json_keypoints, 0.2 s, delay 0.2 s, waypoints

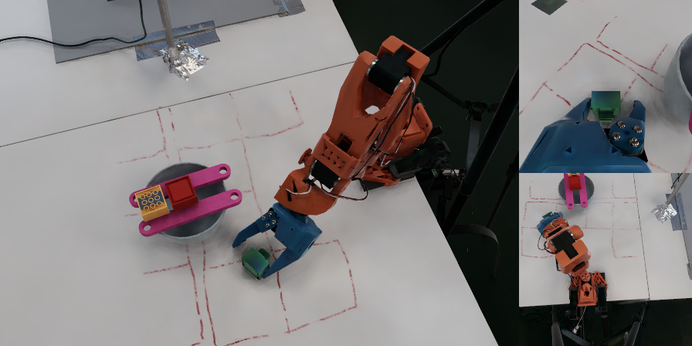R 201 110 21, 65 37 -67, 50 -86 2, 46. Camera 256 298 659, -13 -44 -89, -96 29 0
{"arm": {"points": [123.7, 65.7, 100.8, 185.0, 137.8, 20.1, 217.9, 81.2, 21.1]}}

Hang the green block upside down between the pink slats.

{"arm": {"points": [145.4, 82.2, 125.4, 185.9, 141.8, 23.9, 219.4, 84.9, 25.3]}}
